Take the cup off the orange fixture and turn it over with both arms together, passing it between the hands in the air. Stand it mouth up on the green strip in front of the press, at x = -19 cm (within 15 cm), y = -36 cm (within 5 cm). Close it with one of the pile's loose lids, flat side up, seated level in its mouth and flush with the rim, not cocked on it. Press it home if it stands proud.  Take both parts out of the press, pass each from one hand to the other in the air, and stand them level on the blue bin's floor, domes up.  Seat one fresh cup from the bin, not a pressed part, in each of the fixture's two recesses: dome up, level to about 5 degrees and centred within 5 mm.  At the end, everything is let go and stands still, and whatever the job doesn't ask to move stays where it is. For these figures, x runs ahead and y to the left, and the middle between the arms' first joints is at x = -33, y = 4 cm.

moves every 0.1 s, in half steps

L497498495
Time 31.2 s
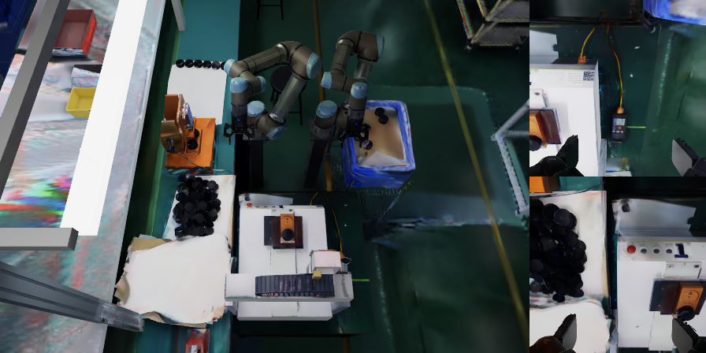C563 R468887487497587451600503498088 L605893486500589454600500500088

L489496480502500500500
L475490457506500501500
L458488434510502502500
L442490413512502502500
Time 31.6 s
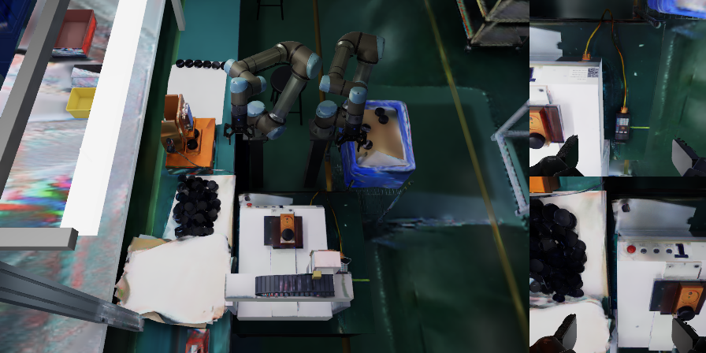C563 R468887487497587451600503498088 L600891477500591458600500500088

L429496395514502502500
L418506376516500503500
L405518364518502501500
L393536354520502501500
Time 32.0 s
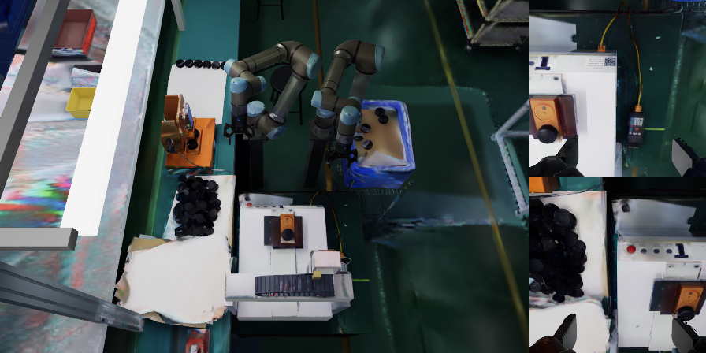C563 R468887487497587451600503498088 L584893454498595468600501499088

L384554348520502501500
L378574347522500502500
L375594351522500500500
L374612359522500500500
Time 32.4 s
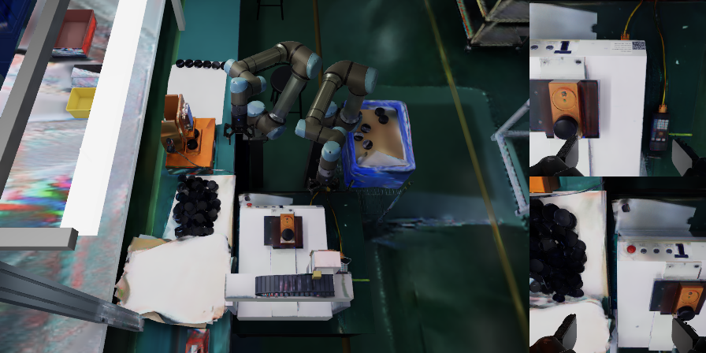C563 R468887487497587451600503498088 L565904430498598479600502499088

L376626371520500499500
L381634387518500499500
L390636404517500497500
L404634421517500497500
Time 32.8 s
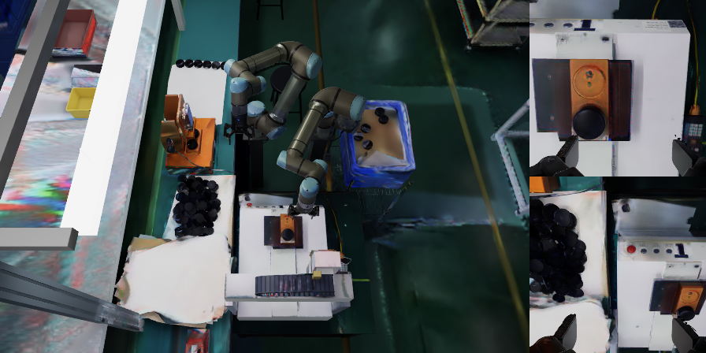C563 R468887487497587451600503498088 L541931406499600492600501499088

L417624437514500498500
L433608452513500498500
L449582467508500499500
L469550481
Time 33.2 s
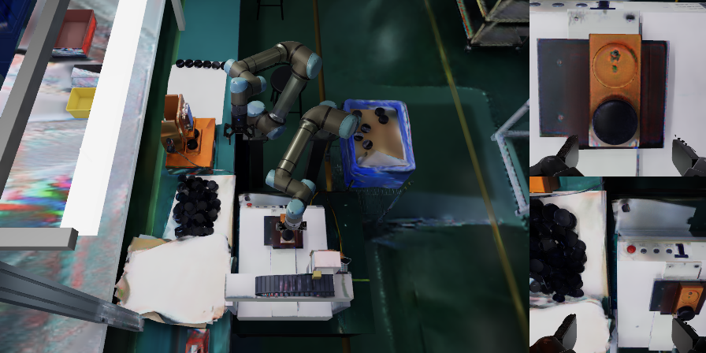C563 R468887487497587451600503498088 L530949398500600499600500499088

L485522493
L494506499
hold
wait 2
L497532504
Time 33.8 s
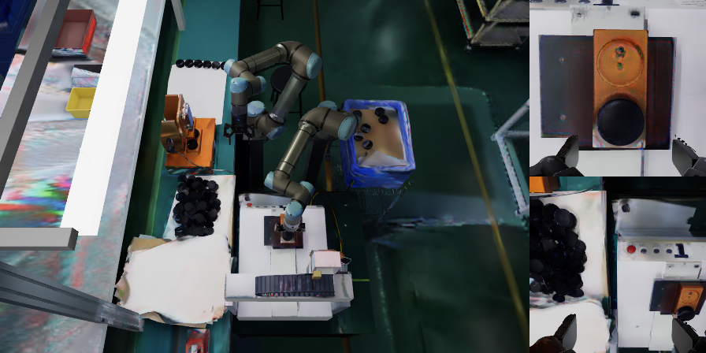C563 R468887487497587451600503498088 L529951397500600500600500499088

L494588511
L495608517
L498570514
L499520504
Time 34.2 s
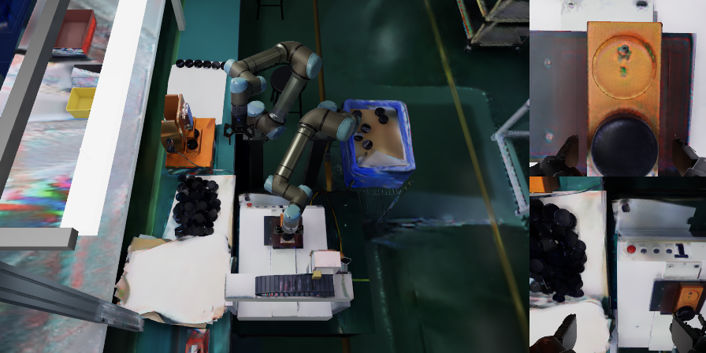C563 R468887487497587451600503498088 L528965399500600500600500499088

hold
hold
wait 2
L500500500500500500461
L500500500500500500461
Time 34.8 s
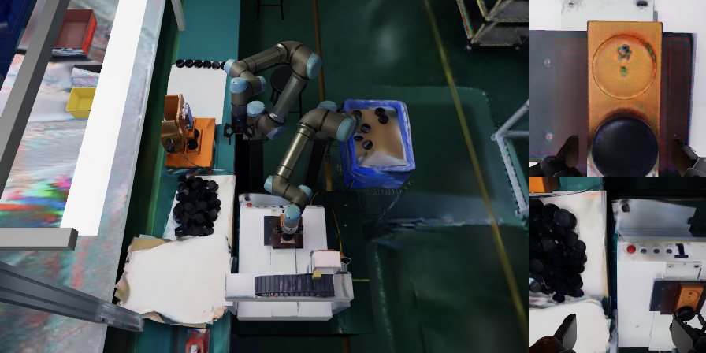C563 R468887487497587451600503498088 L528965399500600500600500499079

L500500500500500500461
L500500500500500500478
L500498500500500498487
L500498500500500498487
